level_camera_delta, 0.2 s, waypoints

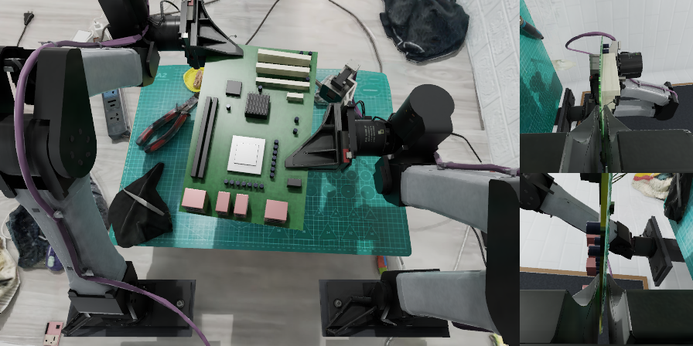R 51 439 194, -100 0 0, 0 99 13, 4. L -41 423 394, 100 1 2, 1 -100 -10, 3. Camera 622, 0 93 37, 100 0 0

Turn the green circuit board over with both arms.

R498521498484501500496 L501533495488501500497
